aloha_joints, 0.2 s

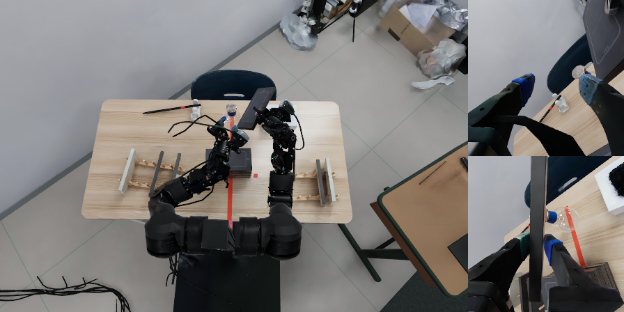R joints 37 8 1 86 42 -35 -68, 455 -117 295, 73 34 -59, -26 -66 -71, 13. L joints -37 -16 58 104 19 13 59, 401 -5 326, 97 -17 -19, -25 -64 -73, 52. Camera -37 -37 1210, 33 1 -94, 1 -100 -1
[-0.647, -0.277, 1.016, 1.816, 0.331, 0.229, 1.036, 0.54, 0.640, 0.135, 0.022, 1.506, 0.725, -0.604, -1.188, 0.14]

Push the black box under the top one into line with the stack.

[-0.647, -0.277, 1.016, 1.816, 0.332, 0.229, 1.036, 0.55, 0.658, 0.122, 0.036, 1.485, 0.736, -0.605, -1.174, 0.00]
